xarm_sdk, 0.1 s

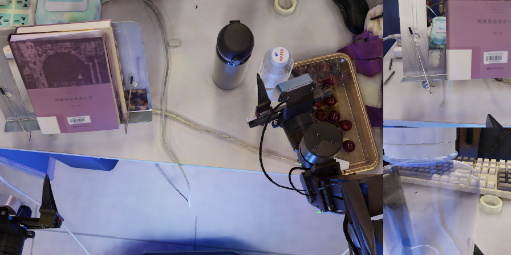R 432 -177 87, 93 34 -16, 34 -94 -2, 54. L 237 281 125, 97 -10 -24, -9 -100 4, 88. Camera 145 -16 1031, 19 0 -98, -2 -100 0
right.set_servo_cartesian([432.1, -176.8, 87.3, -173.3, -80.9, 13.2])
right.set_gripper_position(527)
left.set_servo_cartesian([237.3, 280.7, 125.0, 170.7, -75.9, 3.9])
left.set_gripper_position(850)

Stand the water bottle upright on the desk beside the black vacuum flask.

right.set_servo_cartesian([434.4, -177.1, 99.3, -174.3, -83.6, 14.1])
right.set_gripper_position(421)
